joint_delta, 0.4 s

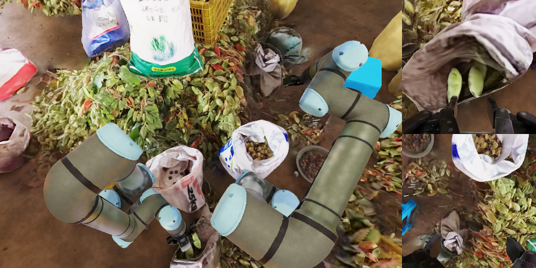R joints 55 -118 108 -104 -75 -33, 428 -405 778, 48 -2 -88, -2 100 -3, 88. L joints -42 -81 161 -184 -94 -161, -105 55 321, -20 -13 -97, -49 87 -1, 43. Camera -147 -22 1421, 48 0 -88, 0 -100 0

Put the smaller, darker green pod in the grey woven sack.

L514409494595496513500
